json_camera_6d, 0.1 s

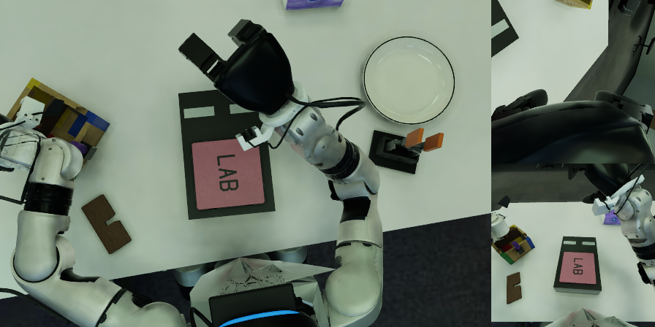R -55 -142 513, -68 -34 65, -62 -20 -76, 55, tips -32 53 130, -33 116 124, -56 44 53. L -383 -44 688, 13 -4 99, -86 -49 9, 7, tips 20 76 119, 26 95 121, 53 41 49. Camera 780, 0 -12 -99
{"right": {"position": [-0.055, -0.142, 0.513], "rotation": [-0.391, 0.917, 0.076, -0.620, -0.202, -0.759], "gripper": 0.055, "thumb": [-0.032, 0.053, 0.130], "index": [-0.033, 0.116, 0.124], "middle": [-0.056, 0.044, 0.053]}, "left": {"position": [-0.383, -0.044, 0.688], "rotation": [-0.485, 0.868, 0.103, -0.864, -0.494, 0.094], "gripper": 0.007, "thumb": [0.020, 0.076, 0.119], "index": [0.026, 0.095, 0.121], "middle": [0.053, 0.041, 0.049]}}

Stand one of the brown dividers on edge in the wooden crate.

{"right": {"position": [-0.055, -0.142, 0.513], "rotation": [-0.391, 0.917, 0.075, -0.620, -0.202, -0.759], "gripper": 0.061, "thumb": [-0.031, 0.053, 0.130], "index": [-0.032, 0.115, 0.124], "middle": [-0.056, 0.044, 0.053]}, "left": {"position": [-0.383, -0.044, 0.701], "rotation": [-0.487, 0.866, 0.111, -0.862, -0.497, 0.098], "gripper": 0.000, "thumb": [0.020, 0.076, 0.119], "index": [0.026, 0.095, 0.121], "middle": [0.053, 0.041, 0.049]}}
